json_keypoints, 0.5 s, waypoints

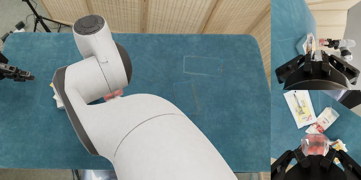R 498 88 199, 0 0 -100, -46 89 0, 80. L 554 447 139, -10 -99 -12, -1 -12 99, 34. Camera 223 -21 844, 37 1 -93, 3 -100 0
{"right": {"points": [498.8, 88.0, 319.4, 521.6, 43.7, 199.3, 475.4, 132.4, 199.5]}, "left": {"points": [565.5, 565.3, 153.7, 553.3, 443.5, 165.9, 553.8, 450.1, 112.3]}}

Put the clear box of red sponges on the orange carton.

{"right": {"points": [523.5, 231.3, 320.8, 536.6, 204.9, 200.7, 509.0, 258.3, 200.9]}, "left": {"points": [565.5, 565.3, 153.7, 553.4, 443.5, 165.8, 553.8, 450.1, 112.4]}}
